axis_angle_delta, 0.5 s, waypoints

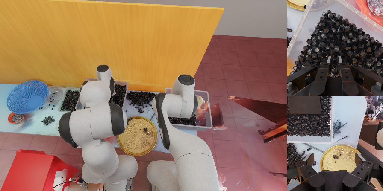R 327 -150 322, 0 2 -100, -100 -1 0, 85. L 486 268 162, -2 2 -100, -46 89 3, 12. Camera -84 -3 1178, 52 3 -86, 7 -100 1

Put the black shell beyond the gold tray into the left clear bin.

left position: 0.8 -0.2 -0.7; rotation: -0.86 -0.51 -0.02 1.5; gripper: 3.0
